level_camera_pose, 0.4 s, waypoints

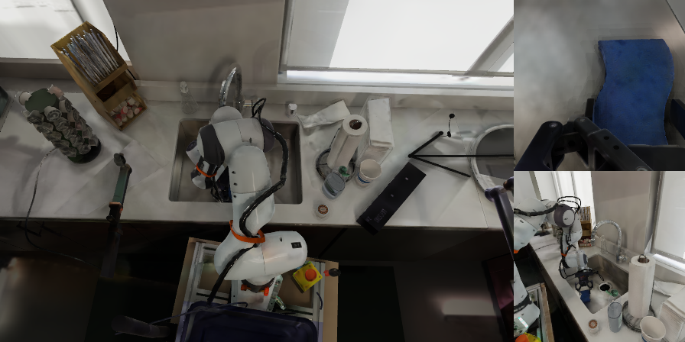R -80 1423 570, 47 84 -27, -42 -6 -91, 75. Camera 1278, 1 90 44, 100 -2 0
R480856393547584473458494409075

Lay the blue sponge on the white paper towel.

R480856392546585474458495410025
